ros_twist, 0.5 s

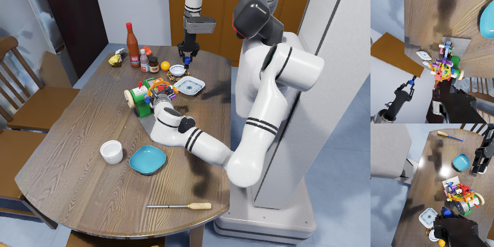R 282 -140 311, 11 -7 -99, 94 34 8, 27. L 359 50 273, 29 -88 -39, 81 44 -38, 43. Camera 158 725 807, 11 -70 -71, -99 -15 -1

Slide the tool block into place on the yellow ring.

right_twist: {linear: {x: -0.003, y: -0.017, z: -0.008}, angular: {x: -0.11, y: 0.00, z: 0.13}}
right_gripper: {position: 0.000}
left_twist: {linear: {x: 0.009, y: -0.046, z: -0.003}, angular: {x: 0.70, y: -1.37, z: -0.66}}
left_gripper: {position: 0.044}
